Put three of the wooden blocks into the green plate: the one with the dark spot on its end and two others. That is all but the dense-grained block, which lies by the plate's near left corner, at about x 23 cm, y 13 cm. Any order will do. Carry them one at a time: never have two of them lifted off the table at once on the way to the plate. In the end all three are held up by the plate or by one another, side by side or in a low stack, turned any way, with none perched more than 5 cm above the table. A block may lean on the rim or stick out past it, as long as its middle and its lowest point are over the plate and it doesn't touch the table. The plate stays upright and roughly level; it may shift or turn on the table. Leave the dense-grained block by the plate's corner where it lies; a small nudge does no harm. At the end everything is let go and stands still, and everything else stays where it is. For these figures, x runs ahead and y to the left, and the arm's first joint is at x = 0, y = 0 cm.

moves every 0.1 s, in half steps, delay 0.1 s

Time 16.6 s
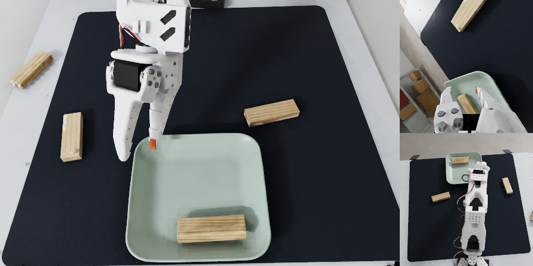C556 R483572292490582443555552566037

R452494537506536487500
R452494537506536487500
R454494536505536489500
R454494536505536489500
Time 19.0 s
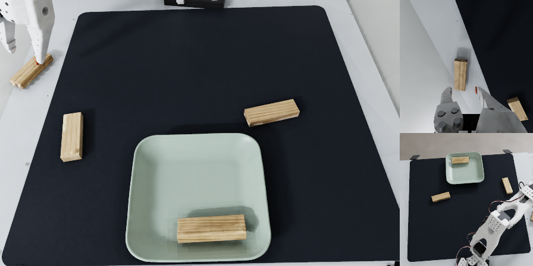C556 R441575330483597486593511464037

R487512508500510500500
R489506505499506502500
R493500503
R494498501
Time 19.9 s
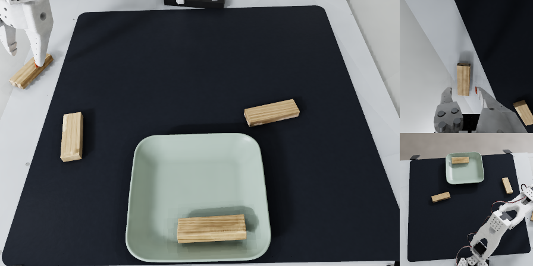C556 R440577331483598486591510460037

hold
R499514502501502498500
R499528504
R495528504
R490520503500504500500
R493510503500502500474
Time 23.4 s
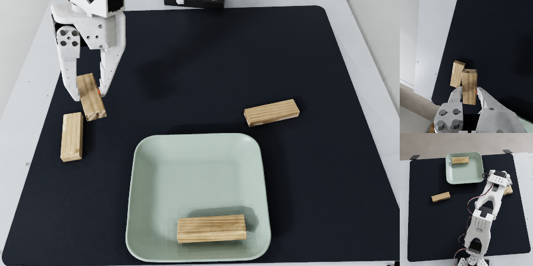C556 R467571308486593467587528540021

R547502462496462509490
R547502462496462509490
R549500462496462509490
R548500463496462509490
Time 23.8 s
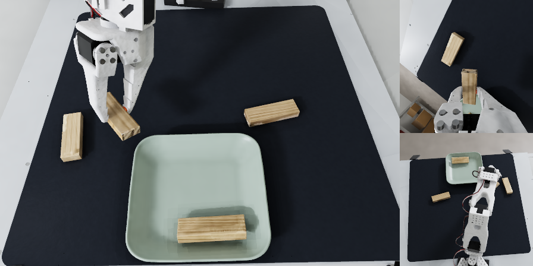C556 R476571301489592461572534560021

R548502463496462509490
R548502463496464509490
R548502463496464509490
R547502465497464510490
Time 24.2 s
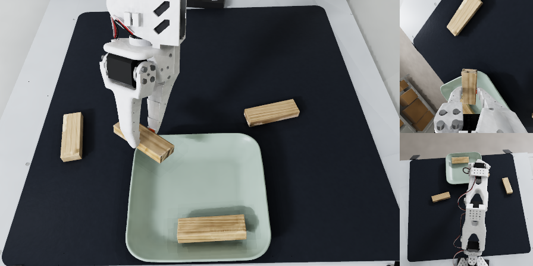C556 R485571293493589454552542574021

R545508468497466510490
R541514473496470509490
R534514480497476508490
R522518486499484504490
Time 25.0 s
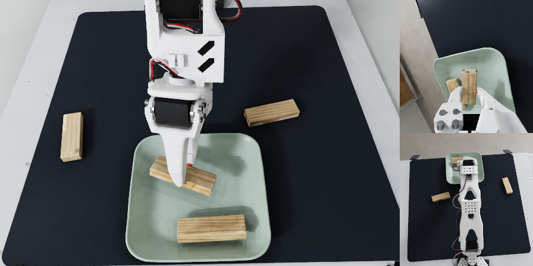C556 R494575285498588452527547584021

R511514495499494502490
R511516498500494503490
R510512497499494502490
R506508499499496502514
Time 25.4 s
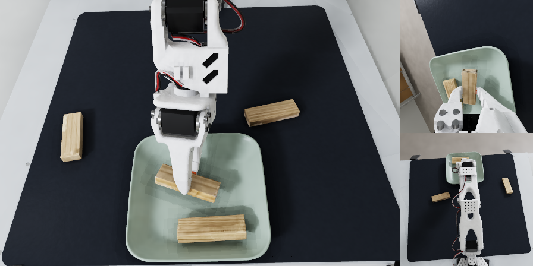C556 R495577284499587450524549584021

R506506502502496501508
R506504499502498501505
R506502499
R506504502
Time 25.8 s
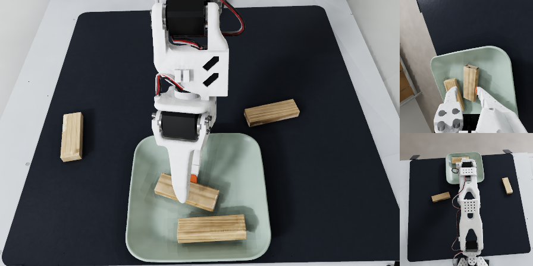C556 R496578283499586449523550584029

hold
hold
R501496498
hold
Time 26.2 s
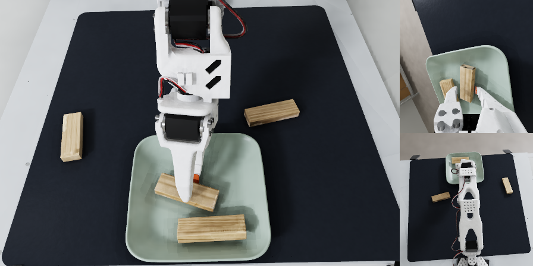C556 R496579284499587451523548585028

hold
R500480500
R502464501497500500500
R484466508501512496500
R470476518506526492500
R458492521508534489508
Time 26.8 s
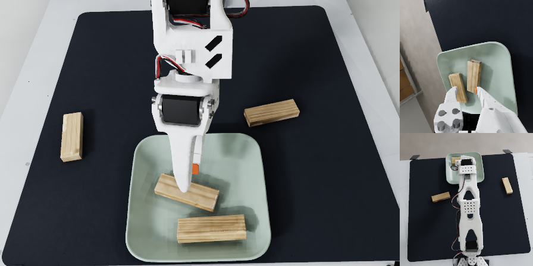C556 R495573285499586450526549583028

R454498524508536489508
R454502524508538489506
R452500522506538487500
R454502524508536489500
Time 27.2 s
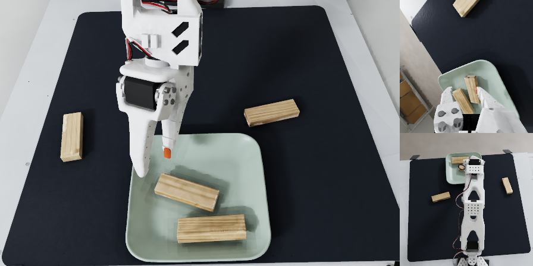C556 R487572289495589455550542576036

R455502525508536489500
R455502525508538489500
R454502526507538490500
R454500524505536489500
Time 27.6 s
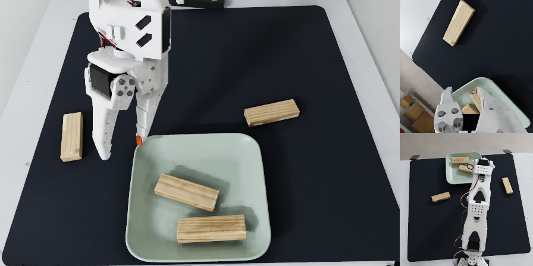C556 R479572293491592461570534563036

R454502524507538490500
R455502522505538489500
R455506525507538490500
R458506524507536490500
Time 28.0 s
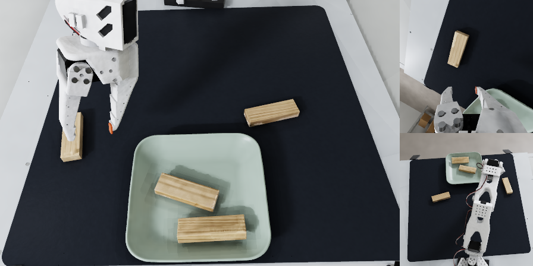C556 R470572297488593466586526544036

R463508521506532492500
R471508516505524493500
R478514514503518495500
R483518510503514495500
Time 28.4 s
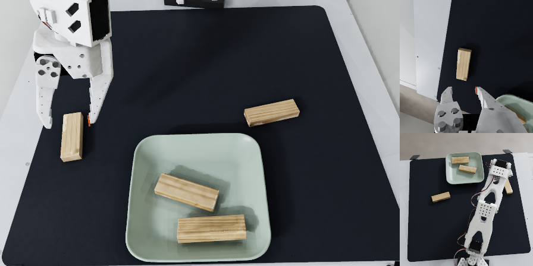C556 R464572301487595470594521527036

R487518508503512495500
R489518509505510496500
R487514508502510497500
R487516508502510497500
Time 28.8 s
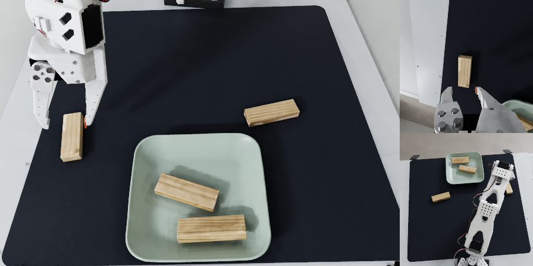C556 R462575302487596473596519522036

R489516509502510497500
R494510505501506498500
R495506504
R495504504
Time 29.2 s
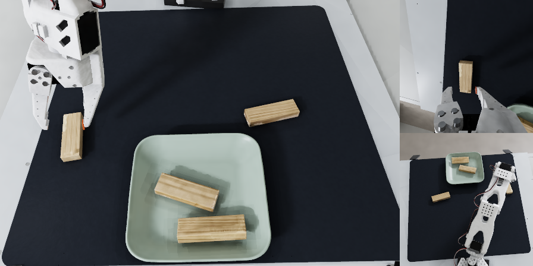C556 R461576303488596474597518519036

R495502504
R498504503
R496502502
R496502502
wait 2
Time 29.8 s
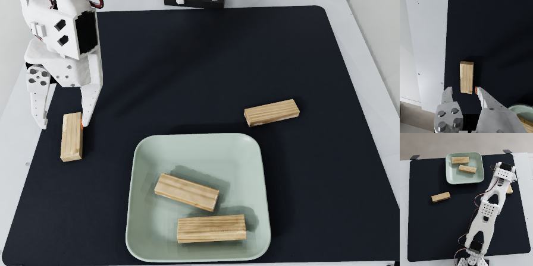C556 R461576303487596475597518518036

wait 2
R500518503503500500500
R502536504505500496500
R499532504504502498500
R493520500
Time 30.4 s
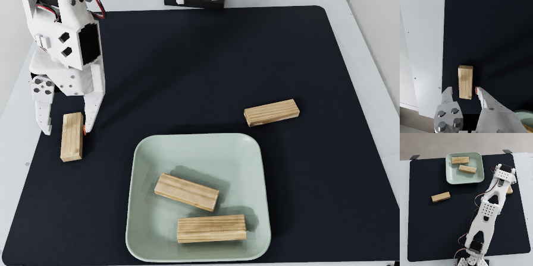C556 R461580303488596476597517518036

R493508500500502500474
R497502500500502500474
R502502501501500498482
R502502501503500500490
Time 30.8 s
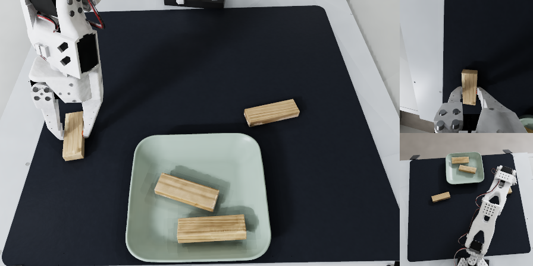C556 R459582303487596475597517516021

R502502501501500498490
R503502502501500498490
R500470500496500502490
R502442501493500503490
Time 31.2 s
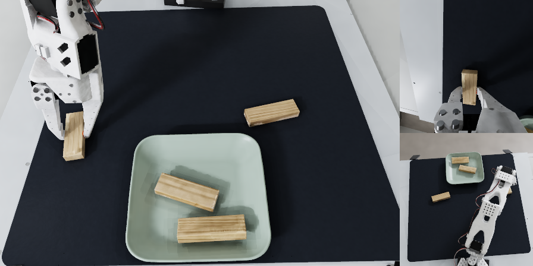C556 R459582303487596476597517516021

R500452497492500504490
R498482499
hold
hold
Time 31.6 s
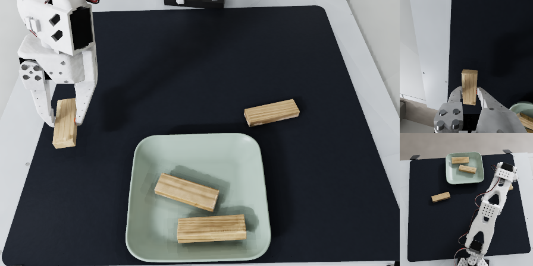C556 R459575303486595472597519515021

hold
R519484494500486503490
R538472488501472506490
R554474479498462506490
R558488480498460506490
R557496479497460508490
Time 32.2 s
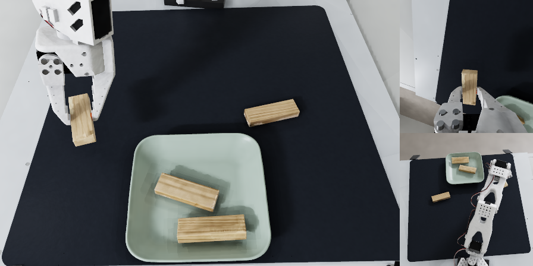C556 R467572301489595472593521532021

R558494477497460508490
R558494477497458508490
R558496477496458509490
R558496477494460508490
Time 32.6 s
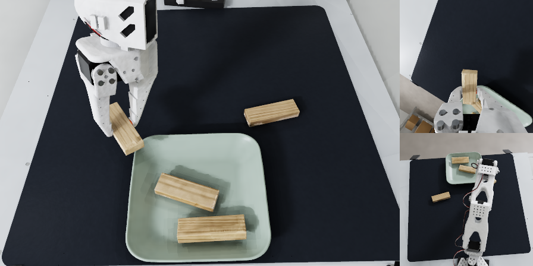C556 R478572297492595469579524556021

R559496479495460507490
R559494479494460508490
R558498480497460508490
R556506481497462508490
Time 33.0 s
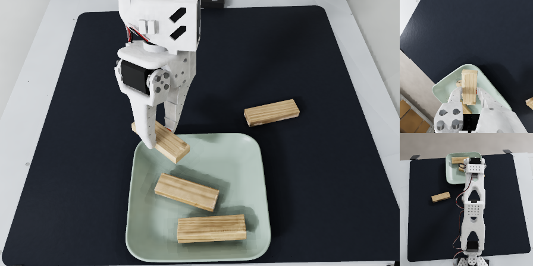C556 R489571293496593464559531574021

R549510483495466507490
R538510488495474507490
R526512491498484503490
R515516493499490502490
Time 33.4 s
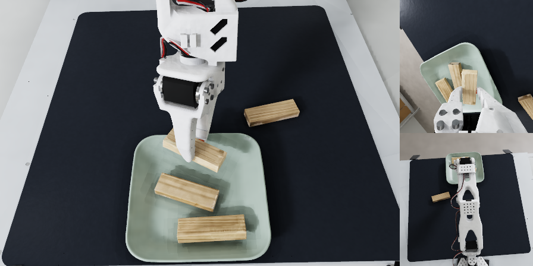C556 R497573291500593463542533584021

R512518494499492502490
R511514495499492502490
R511514495499492502490
R511514495499492502490
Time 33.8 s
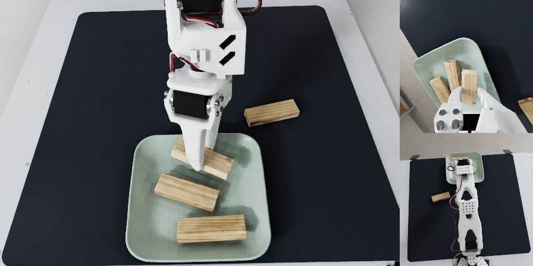C556 R499577290501593464538533586021

R511514495499492502490
R508510496497494500490
R508504496497496500514
R506502499500496500508
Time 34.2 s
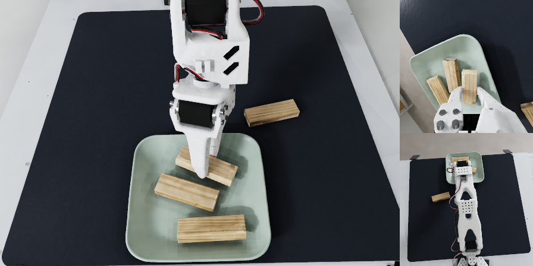C556 R500579290501593463536534587022

R504500498499496502505
hold
hold
hold
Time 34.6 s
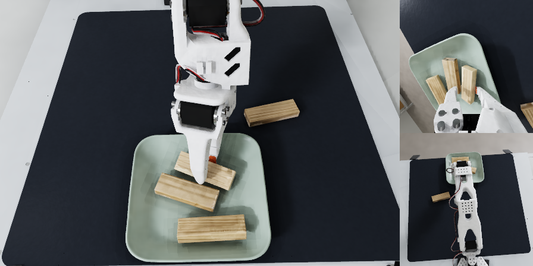C556 R500579289501593463535535587029

hold
hold
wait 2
R502482501
R502464504497500500500
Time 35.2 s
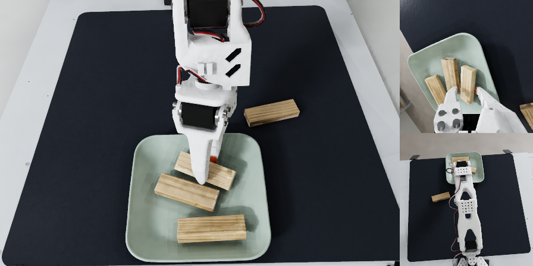C556 R501579289501593463534535587029

R500448514497500500516
R500436524498500499516
R498438538498502499512
R497444545
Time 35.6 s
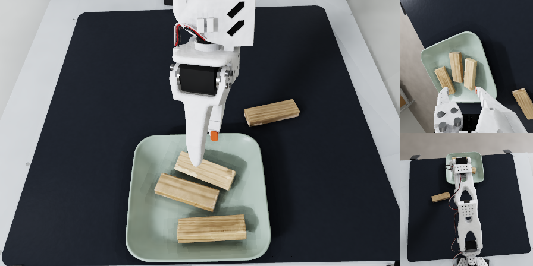C556 R501569293501592462534535587043

R499466529
R500486507
hold
hold
